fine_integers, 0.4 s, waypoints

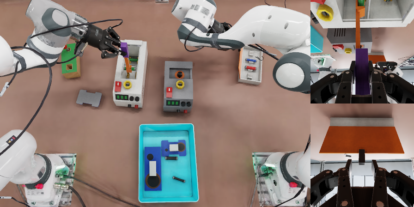R 551 -333 169, -17 -82 -54, 98 -20 0, 39. L 460 163 272, -5 -74 -67, 100 -8 2, 24. Camera -38 27 1054, 32 1 -95, -1 -100 -1
55142,-33313,16922,18013,14767,-9861,3875,45992,16341,27164,18052,16436,-7835,2363

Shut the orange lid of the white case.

55137,-33306,16923,17999,14772,-9874,3921,46545,15935,24327,18115,16263,-8006,3
